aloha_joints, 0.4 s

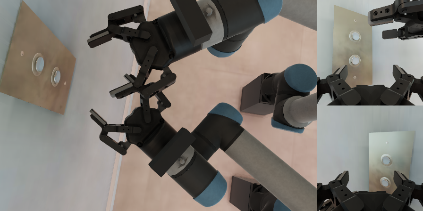R joints -185 -90 75 -165 -51 0, 599 -13 1103, 83 55 -1, 55 -83 -1, 85. L joints -214 -85 93 -206 -90 0, 597 14 1019, 79 -53 30, -55 -83 0, 85. Camera 491 99 1517, 3 -16 -99, -99 -16 0
[-3.731, -1.492, 1.630, -3.591, -1.572, 0.002, 1.00, -3.228, -1.563, 1.302, -2.872, -0.895, 0.003, 1.00]

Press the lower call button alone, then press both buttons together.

[-3.738, -1.553, 1.709, -3.609, -1.567, 0.004, 1.00, -3.273, -1.628, 1.357, -2.870, -0.843, 0.001, 1.00]
